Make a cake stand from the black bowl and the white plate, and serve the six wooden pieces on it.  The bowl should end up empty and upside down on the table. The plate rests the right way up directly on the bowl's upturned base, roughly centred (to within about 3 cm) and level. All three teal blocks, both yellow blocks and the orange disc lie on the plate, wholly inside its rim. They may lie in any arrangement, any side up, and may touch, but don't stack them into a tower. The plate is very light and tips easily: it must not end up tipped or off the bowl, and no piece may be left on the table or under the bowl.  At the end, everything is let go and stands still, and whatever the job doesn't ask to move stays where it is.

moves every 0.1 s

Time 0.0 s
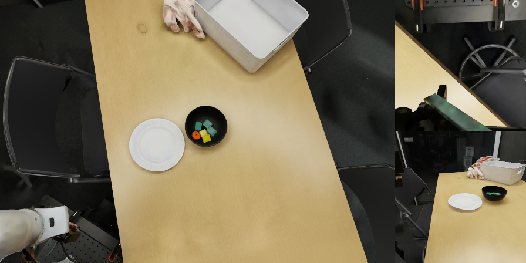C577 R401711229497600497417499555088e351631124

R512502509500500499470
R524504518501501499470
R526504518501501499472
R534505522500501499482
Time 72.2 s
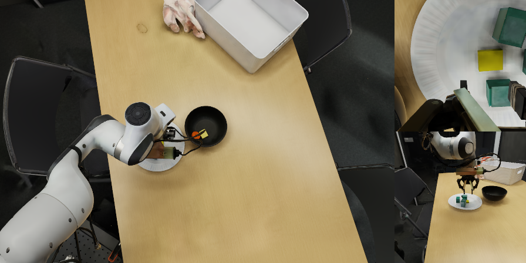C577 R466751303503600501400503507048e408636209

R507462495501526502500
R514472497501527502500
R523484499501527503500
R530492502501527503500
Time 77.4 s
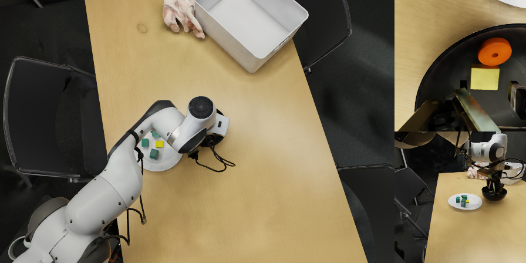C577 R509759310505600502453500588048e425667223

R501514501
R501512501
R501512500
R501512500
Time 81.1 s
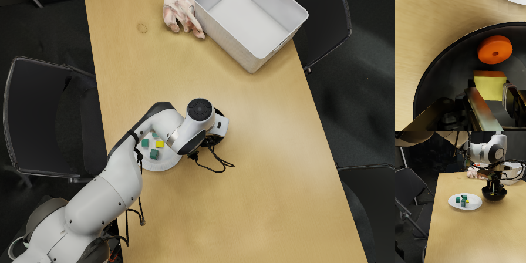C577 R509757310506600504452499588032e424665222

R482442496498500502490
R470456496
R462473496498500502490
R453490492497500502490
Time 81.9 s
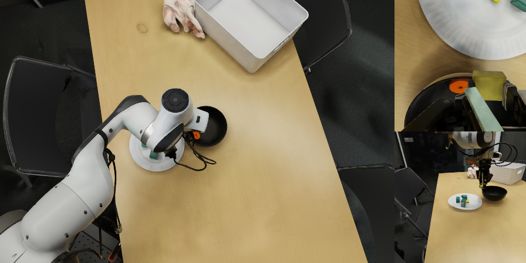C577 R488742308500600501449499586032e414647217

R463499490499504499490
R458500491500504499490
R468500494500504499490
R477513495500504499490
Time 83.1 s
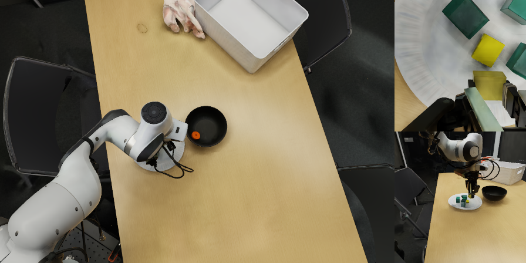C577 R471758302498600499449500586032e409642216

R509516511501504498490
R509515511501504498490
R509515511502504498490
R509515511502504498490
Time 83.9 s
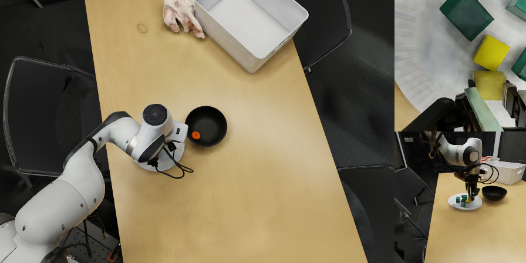C577 R471763302498600499449500586032e409643217

R509508511501504498490
R509508511501504498490
R509508511501504498490
R508508510501503498490
R507508508
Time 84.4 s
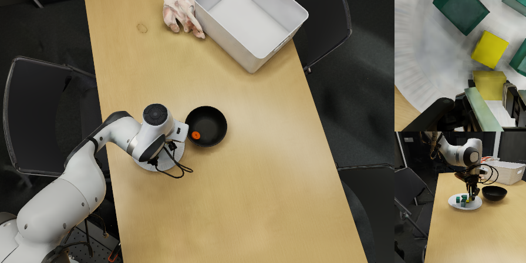C577 R472764304499600500452500588032e410644218

R505506505
R504500503
R500500500
hold
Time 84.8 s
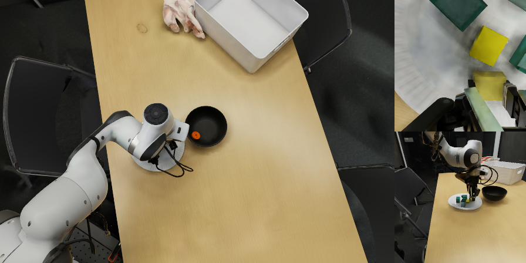C577 R473765305500600500452500588032e410645218

hold
hold
hold
R499500499500500500517
R499499499500500501517
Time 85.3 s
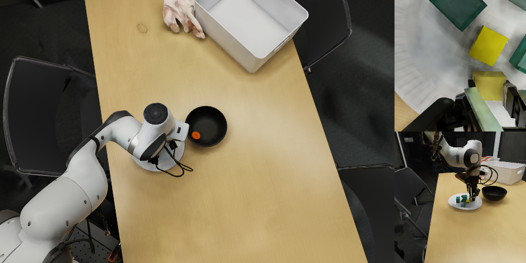C577 R473765305500600500452500588035e410646219

R499499499500500501517
R500498499500500500510
R500480500
R500464500
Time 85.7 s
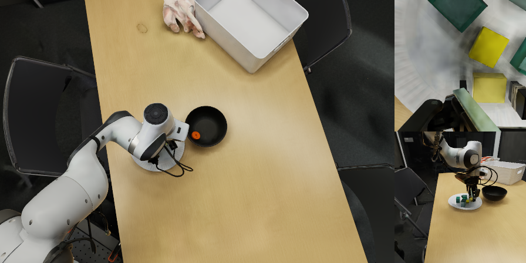C577 R473765305500600500452500588049e410645218

R504443499500498500500
R506427496499496501500
R519437494499495501500
R532454494499494502500
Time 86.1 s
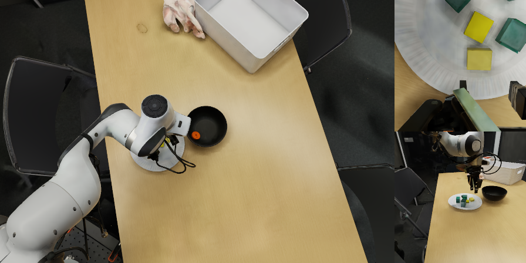C577 R476749307501600501451499587049e409642216

R542474494498494502500
R534490494498495502500
R536498499499495502500
R535501503499494502500
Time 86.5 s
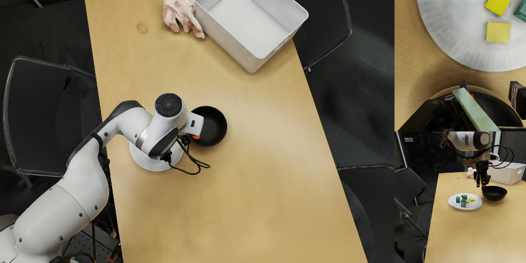C577 R487745306502600501449500586049e413645216

R535500504499494503500
R533499504499494503500
R527498503499495503500
R522500504499496503500
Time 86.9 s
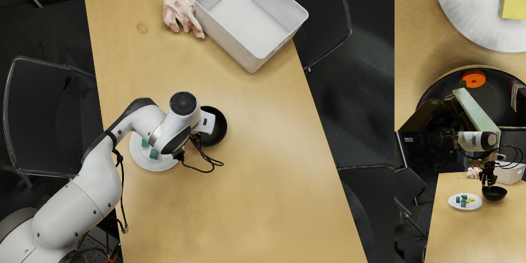C577 R496746307502600500447501585049e418651219

R517501505500496503500
R513502505500496503500
R511502504500496503500
R510501502500496503500
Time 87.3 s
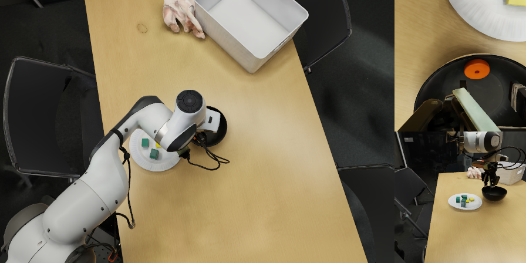C577 R500747308502600500446501584049e420656220

R510501502500496503500
R510500501500496503500
R508499500500496503500
R506498500500497503500
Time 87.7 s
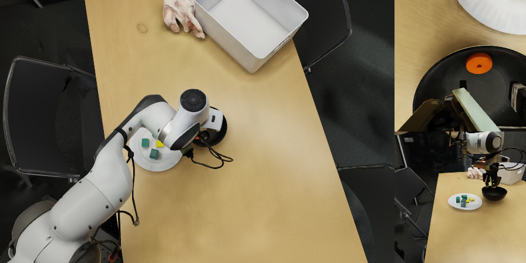C577 R502749309502600500445501584049e422660222

R503497499500497503500
R502496498500497503500
R501495497500497503500
R500495496500497503500
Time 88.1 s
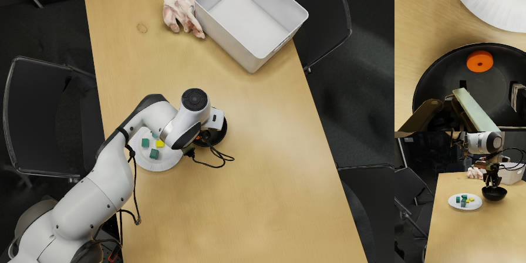C577 R503749309502600499445502583049e422661222

R500496497501498503500
R499498499501499503500
R498499501
R498500502
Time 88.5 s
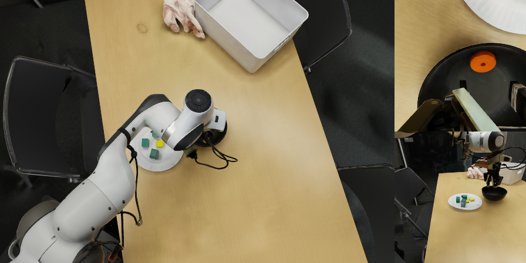C577 R503748308500600499443500582049e423661221

R498501502
R498501502
hold
hold
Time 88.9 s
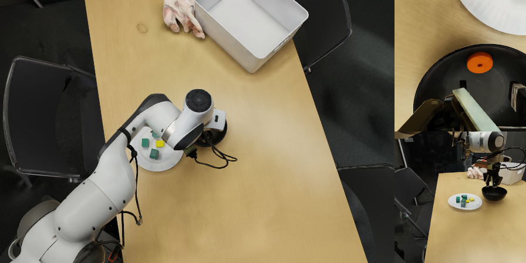C577 R503748309499600500443499582049e423662222

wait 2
R501511499
R501522499499499501500
R501521500
R501525501
R502523503500499500500
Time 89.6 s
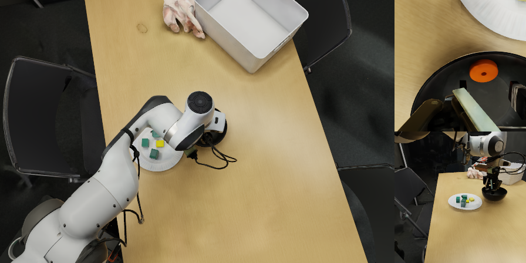C577 R502754308497600498443500582049e424665222

R503521504
R503516504501499500500
R504514504
R504512504
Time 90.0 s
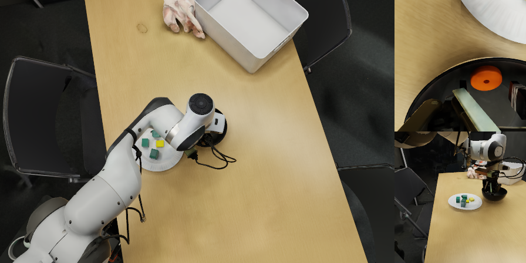C577 R502759308496600497443500582049e425667223

R503511504
R503508504
R502508503
R502508503
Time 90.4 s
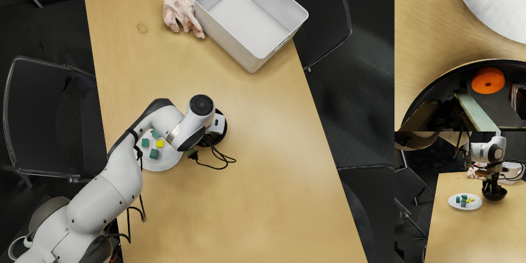C577 R502762308496600497443500582049e425669224

R502510502
R502509502
R501507502
R501504502
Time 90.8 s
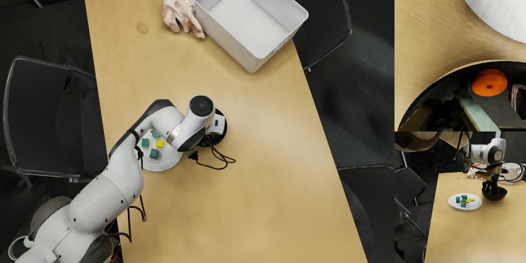C577 R502764308496600497443500582049e425669224

R501502502
R501501501
R501501501
hold
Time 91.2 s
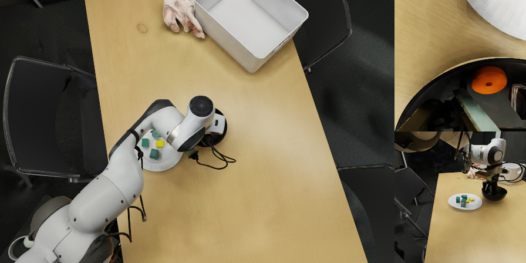C577 R503764309497600498442500582049e425670224

hold
R499501498
R498499498
R498498498
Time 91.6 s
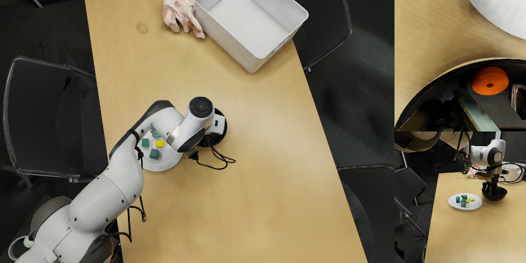C577 R503765309497600499442499582049e425670224

R498497499
R499496499
R499496499
R499497499
R499499498
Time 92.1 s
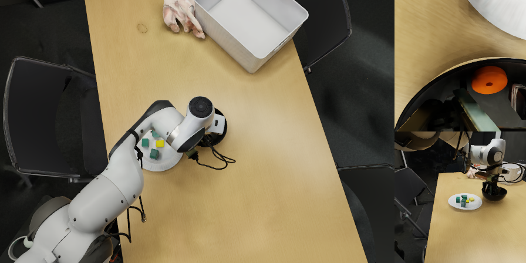C577 R503764309497600499442499582049e425669224

R499500499
hold
hold
hold
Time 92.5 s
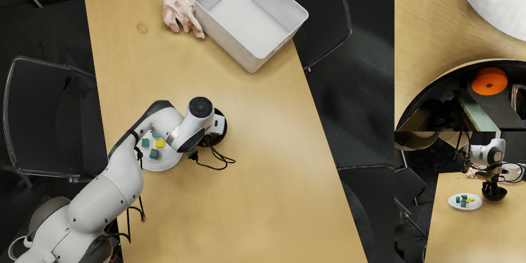C577 R502764308497600499442499582049e425669224

R500500500499500500460
R500500500499500500460
R500499500499500500460
R500499500499500500464
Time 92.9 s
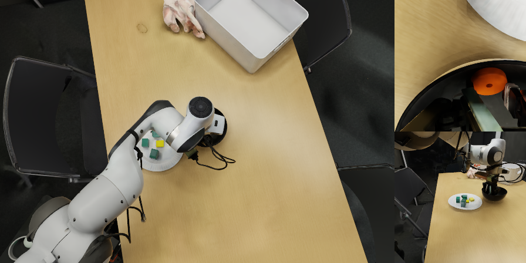C577 R502764308497600499442499582036e425669224

R500499500499500500465
R500499500499500500465
R500485500499501500490
R501471501500502500490
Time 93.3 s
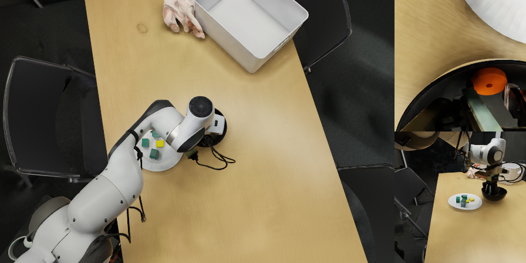C577 R502763308496600498442500582036e425668223

R501458501500511498490
R502450501500519497490
R498451498499526497490
R495455496499529497490
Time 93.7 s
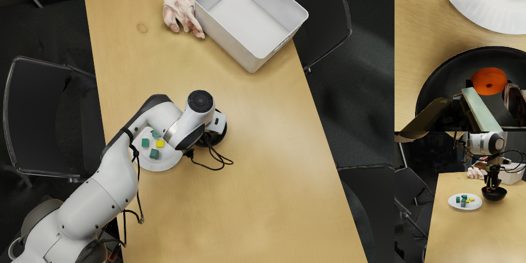C577 R502749308497600499455500589036e423663222

R487467491499530497490
R479477486499531497490
R469488477499531497490
R463495472499532496490
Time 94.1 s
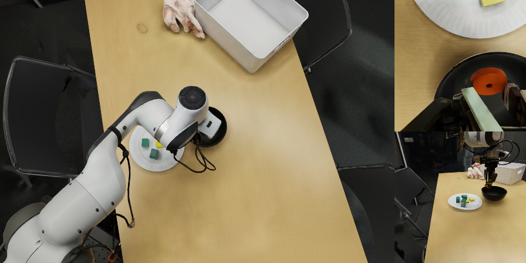C577 R497741306499600498482502598036e418654220

R458499468500532496490
R455500465500532496490
R453500463501531496490
R453499462501531495490
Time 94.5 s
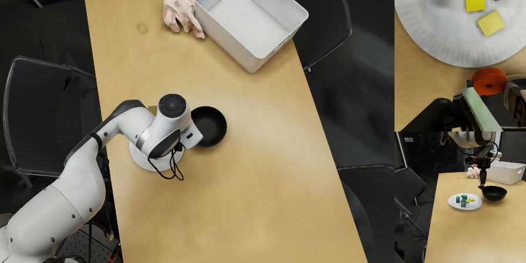C577 R486741299501600496511504599036e409642215

R455500463501531495490
R457502464501531495490
R468512470501531494490
R478521476501531493490
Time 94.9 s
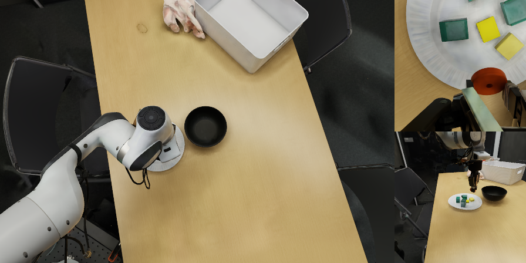C577 R473743291501600496540504592036e402633209

R489532484500527493490
R497537491500522494490
R502532496500517495490
R506529500501511495490
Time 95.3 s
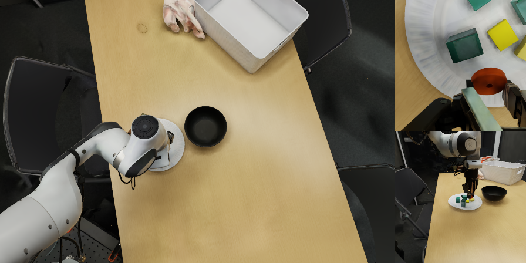C577 R470752287502600494558503582036e400632209

R508525502501507495490
R508523504501504496490
R507520504501503496490
R507517505501503496490
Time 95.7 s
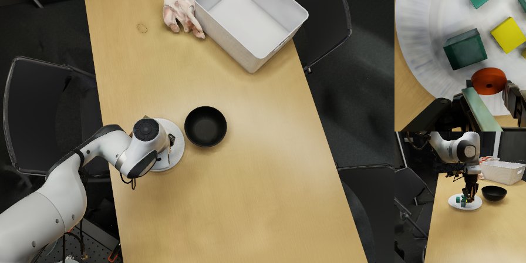C577 R470758287503600494560503580036e401634211

R507514506501503496490
R506512506502503497490
R506512506502503497490
R506513506502502497490
